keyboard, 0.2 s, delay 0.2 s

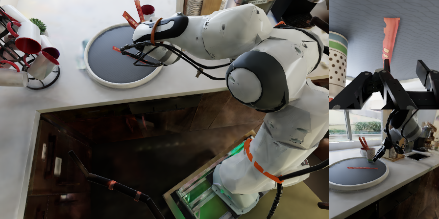R -129 706 635, -57 77 28, -46 -2 -89, 43. Camera 817, -1 91 41, 100 1 0

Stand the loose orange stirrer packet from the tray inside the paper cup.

> w1
